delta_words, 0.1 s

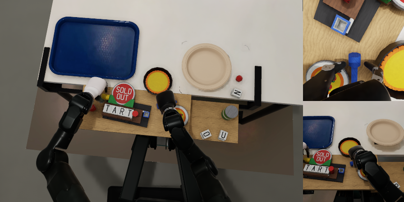R 39 1207 250, -5 100 -3, -26 2 96, 38, tips 0 97 183, 1 149 181, -8 100 123, -30 101 120, -51 110 120. L -221 1203 290, 22 95 -22, 20 17 96, 40, tips 12 105 185, 12 158 185, 14 106 127, 37 110 123, 59 116 121. Camera 1233, 0 98 22, 100 0 0

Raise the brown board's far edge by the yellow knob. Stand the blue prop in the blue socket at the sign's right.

R left 5 down 10 near 3 tipleft 1 open 5t500500500i500500500r500500500 L right 1 down 2 away 1 tipnear 1 cw 1 open 6t500501500i500499500r500500500
